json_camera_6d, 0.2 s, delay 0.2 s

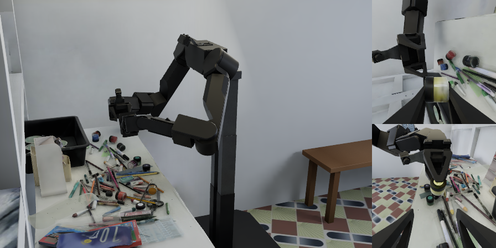R -287 -27 1962, 32 48 -82, -95 15 -29, 60. L -267 4 1881, -31 2 95, 15 99 3, 29. Base. Camera 806, 0 -94 -34
{"right": {"position": [-0.287, -0.027, 1.962], "rotation": [0.021, -0.866, -0.499, -0.946, 0.145, -0.291], "gripper": 0.060}, "left": {"position": [-0.267, 0.004, 1.881], "rotation": [0.939, -0.149, 0.310, 0.147, 0.989, 0.028], "gripper": 0.029}, "base": [0.000, 0.000, 0.000]}

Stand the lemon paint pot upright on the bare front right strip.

{"right": {"position": [-0.280, -0.020, 1.945], "rotation": [0.021, -0.869, -0.495, -0.944, 0.146, -0.295], "gripper": 0.060}, "left": {"position": [-0.272, 0.002, 1.904], "rotation": [0.942, -0.146, 0.304, 0.144, 0.989, 0.029], "gripper": 0.018}, "base": [0.000, 0.000, 0.000]}
